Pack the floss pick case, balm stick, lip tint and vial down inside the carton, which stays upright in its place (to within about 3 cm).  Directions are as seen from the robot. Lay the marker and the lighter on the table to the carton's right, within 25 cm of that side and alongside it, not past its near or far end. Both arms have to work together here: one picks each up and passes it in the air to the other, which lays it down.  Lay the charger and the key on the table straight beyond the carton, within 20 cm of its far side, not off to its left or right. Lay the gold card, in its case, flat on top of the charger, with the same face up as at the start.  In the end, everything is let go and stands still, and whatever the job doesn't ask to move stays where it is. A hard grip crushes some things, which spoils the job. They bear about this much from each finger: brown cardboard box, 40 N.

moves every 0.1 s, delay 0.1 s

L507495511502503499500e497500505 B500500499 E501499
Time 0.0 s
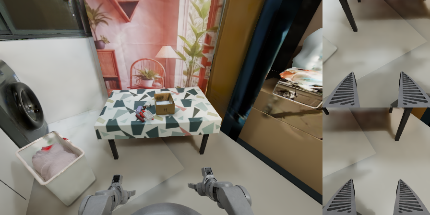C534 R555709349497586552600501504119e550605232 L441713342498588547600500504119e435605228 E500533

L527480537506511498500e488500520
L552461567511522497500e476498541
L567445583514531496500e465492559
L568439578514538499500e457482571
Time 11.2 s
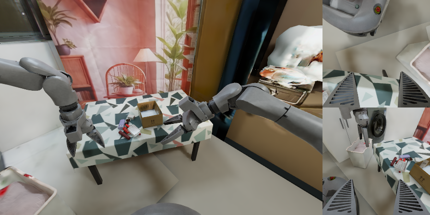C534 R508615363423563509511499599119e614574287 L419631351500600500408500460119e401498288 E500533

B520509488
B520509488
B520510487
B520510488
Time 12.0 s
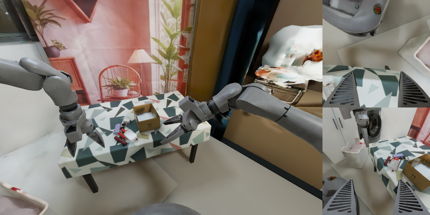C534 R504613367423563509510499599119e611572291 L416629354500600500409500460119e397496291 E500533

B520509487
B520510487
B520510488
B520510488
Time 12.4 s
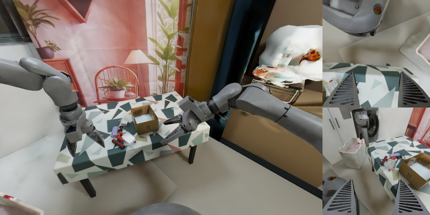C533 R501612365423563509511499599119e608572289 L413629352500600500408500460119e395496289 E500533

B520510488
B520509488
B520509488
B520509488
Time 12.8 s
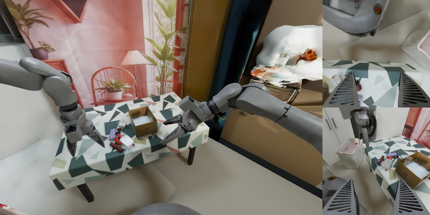C534 R504615364423563509511499599119e611574288 L416632352500600500408500460119e397498289 E500533

B520510488
B520510488
B520510487
B520510488
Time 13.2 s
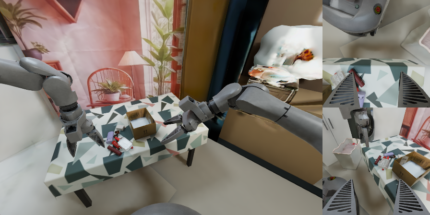C534 R504614365423563508510499600119e612574289 L416631351500600500409500459119e398498288 E500533

B520510488
B520510488
B520510488
B520509488
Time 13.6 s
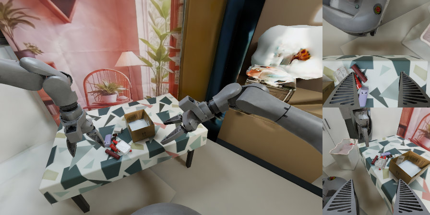C533 R504614365423563509510499599119e611573289 L416631352500600500409500460119e397497290 E500533

B520509488
B520509488
B520510488
B520510487
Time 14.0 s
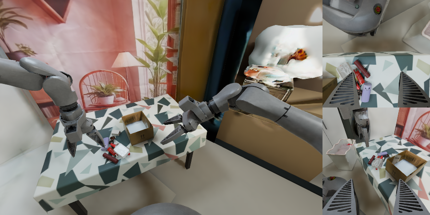C534 R506617363423563510512499599119e612576285 L417634351500600500408500461119e398500288 E500533

B520510488
B520510488
B520510488
B520510488
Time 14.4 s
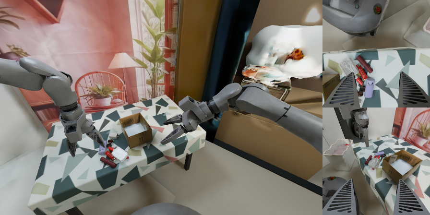C534 R503614364423563509511499599119e610573288 L415631352500600500408500460119e396497289 E500533

B519510488
B519509488
B519509488
B520509488
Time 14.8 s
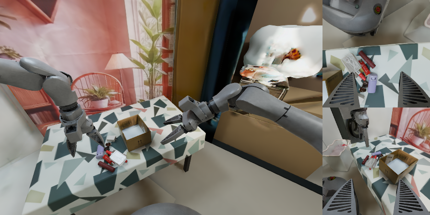C533 R504610366423563508509499600119e612569292 L416627352500600500409500458119e398493289 E500533

B520509488
B520510488
B520510488
B520509487
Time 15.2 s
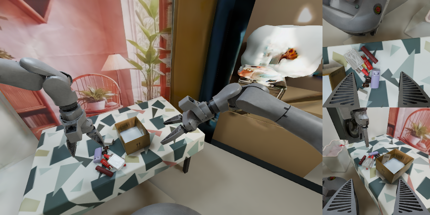C534 R502614364423563509511499599119e609573288 L414631352500600500408500460119e395497289 E500533

B520509488
B520509488
B520509488
B520509488
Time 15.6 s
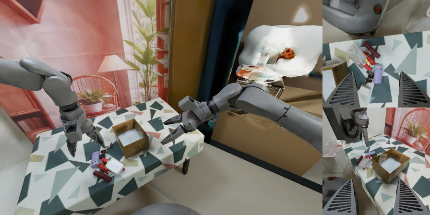C533 R505613366423563509511499599119e612572289 L417630353500600500408500460119e398496291 E500533

B520509487
B520509488
B520508488
B521508488
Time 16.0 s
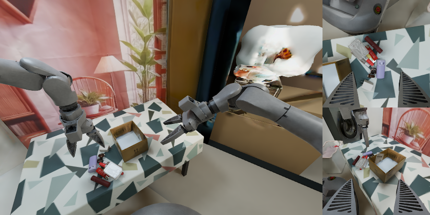C534 R503615364423563509511499599119e610574288 L415632351500600500408500460119e396498289 E500533

B521508488
B521508487
B521508487
B521508488
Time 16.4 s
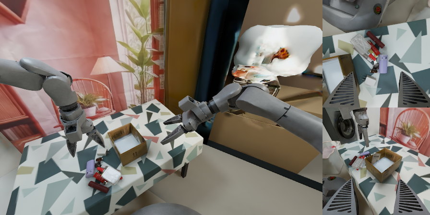C534 R502614361423563509511499599119e609573285 L414631348500600500408500460119e395497285 E500533

B521508488
B521507488
B521507488
B520507488
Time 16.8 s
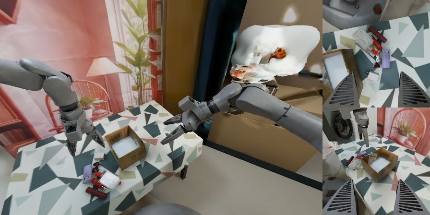C535 R505617362423563508510499600119e612576287 L417634348500600500409500459119e399500285 E500533

B516506491
B511504495
B507502497
hold
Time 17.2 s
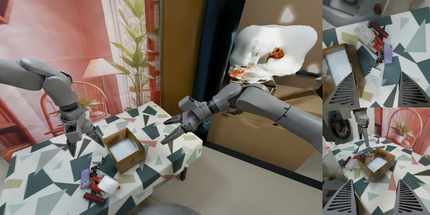C534 R498618361423563510511499599119e604577284 L410634349500600500408500460119e391501286 E500533

hold
hold
E623608
E623607
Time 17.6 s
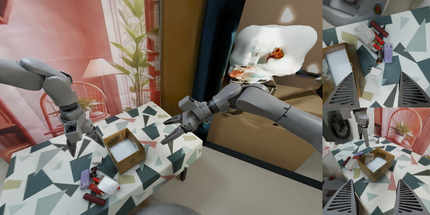C534 R503617363423563509511499599119e610576286 L415634350500600500408500460119e397500288 E503535

E583567
E521517
hold
hold
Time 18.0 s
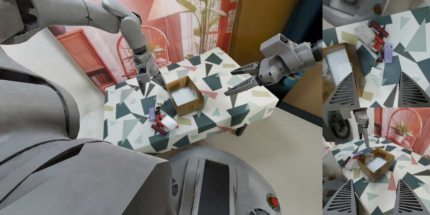C551 R546609351432563537546499589119e617568241 L459626372500600500400500496119e419492320 E525554

L502501501500494498500e496502498
L503505503498480494500e490507497
L500510504494465491500e485512496
L492514506492457491500e483516495
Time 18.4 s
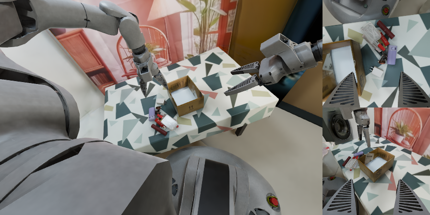C551 R546609351432563537546499589119e617568241 L461626372506600498402505479119e417494320 E525554

L486516504491458493500e483516495
L486513501493470496500e487511496
L491507500497487499500e494505498
L496503499499496500500
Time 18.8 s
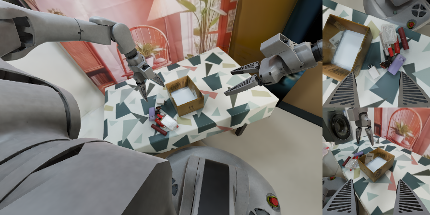C551 R546609351432563537546499589119e617568241 L458631374517598494423509437119e412498318 E525554

L498501498
L499501498
L499501498
L499501498
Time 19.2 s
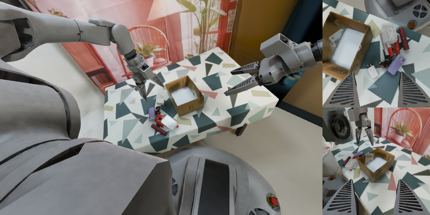C551 R546609351432563537546499589119e617568241 L457631374517598494424509435119e411499318 E525554

L499501498
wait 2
L500503501498497499500e503502503
L501513505495489498500e509508509
L500525512493479497500e516517515
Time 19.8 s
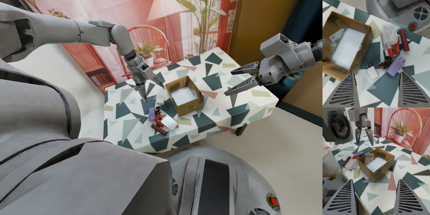C551 R546609351432563537546499589119e617568241 L458632374519598492428509431119e412500319 E525554

L499535516491473497500e521524519
L498538519491471498500e522529519
L496537517493475499500e520528516
L495528510496484500500e513520510
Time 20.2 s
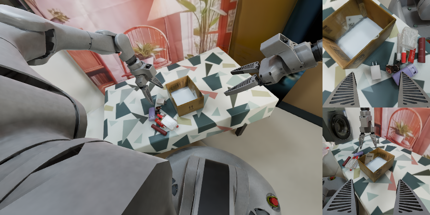C551 R546609351432563537546499589119e617568241 L458643380528595490458502409119e419508325 E525554

L497514505499494500500e507510504
L500504503
L501500502
L502500502
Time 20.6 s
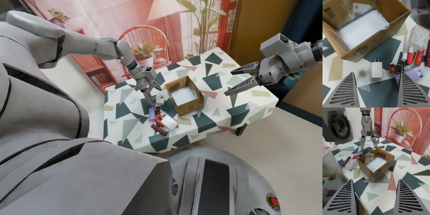C551 R546609351432563537546499589119e617568241 L457649382529595490467500406119e421512327 E525554

L502500502
L502499501
hold
hold
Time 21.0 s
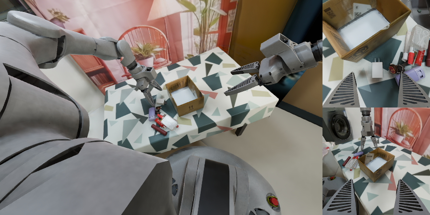C551 R546609351432563537546499589119e617568241 L457649382529595490467500406119e422512327 E525554

L500500500500500500495
L500500500500500500495
L502503499500500500490
L504507499499500500490
L504511498499500500490
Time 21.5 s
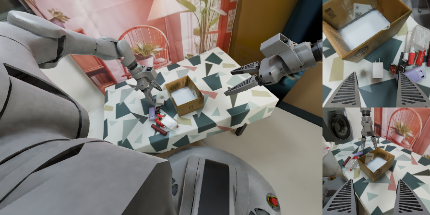C551 R546609351432563537546499589119e617568241 L458649382529595490467500406107e422512327 E525554

L503512498500500500490
L502509498500500500490
L502508498500500500490
L501510498500500501490
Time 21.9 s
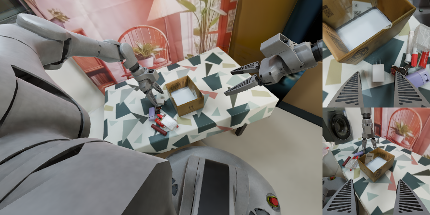C551 R546609351432563537546499589119e617568241 L459653382529595490467500406090e424514328 E525554

L501507499500500500490
L501506499500500500490
L501506499500499500490
L501504500499500500490
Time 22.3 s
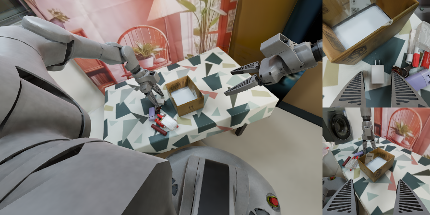C551 R546609351432563537546499589119e617568241 L460656382529595490467500406073e424516329 E525554

L500502500499500500490
L499501498500500501490
L499501498500500501490
L497500500500500501490
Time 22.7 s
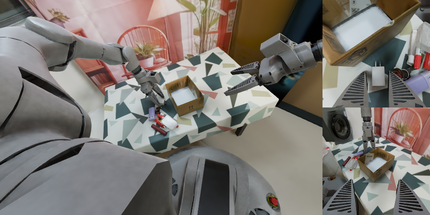C551 R546609351432563537546499589119e617568241 L461656381530595490467500406056e425517329 E525554

L496501501500500501490
L498501499500500500490
L499500499500500500490
L500500499500500500490
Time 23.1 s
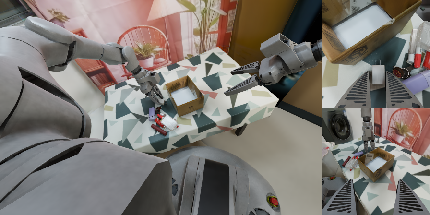C551 R546609351432563537546499589119e617568241 L460656382529595490467500406039e425517329 E525554

L501500499500500500490
L500500500500500500490
L500500500500500500490
L500499500500500500495
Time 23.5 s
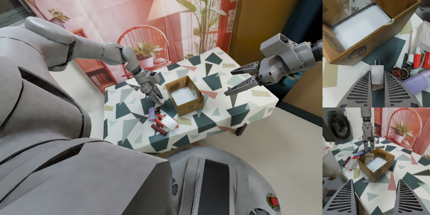C551 R546609351432563537546499589119e617568241 L460656381529595490467500406033e425517329 E525554

L500499500500500500495
L500494500500500500495
L500488500500500500505
L499484501
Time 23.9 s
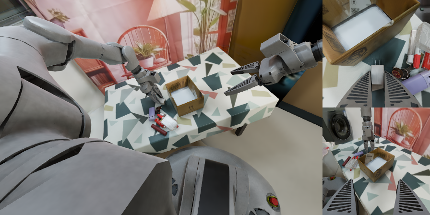C551 R546609351432563537546499589119e617568241 L460655381529595490467500406033e425516329 E525554

L498484500
L499489500
L499495500
L498499499
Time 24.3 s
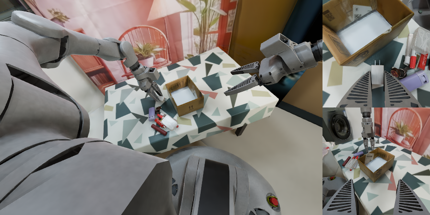C551 R546609351432563537546499589119e617568241 L461650382529595490467500406033e423512328 E525554

L498500499
L498500499
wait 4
L493497511500495501500e501501500
L482491529500487501500e502503501
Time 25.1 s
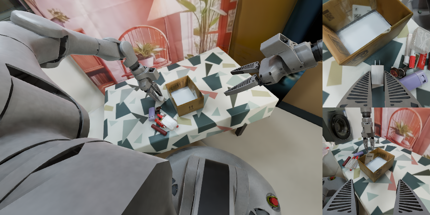C551 R546609351432563537546499589119e617568241 L459650382529595490468500405033e423512328 E525554

L481489533501485500500e503504501
L488496517500492500500e502502501
L497499504
L502500500
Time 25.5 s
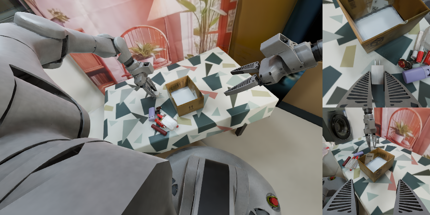C551 R546609351432563537546499589119e617568241 L453647391529596494481500402033e423513328 E525554

L504500500
L505500500
L504500499
L503499499
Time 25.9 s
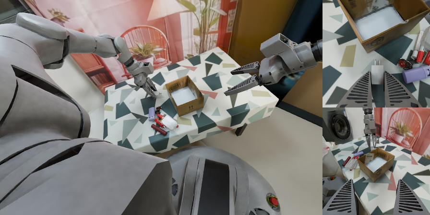C551 R546609351432563537546499589119e617568241 L453647391529596494481500402033e424514328 E525554

L502499500
hold
L504500508501497501500e505500502
L512502528502490502500e520505508
L526505549503482503500e540514514
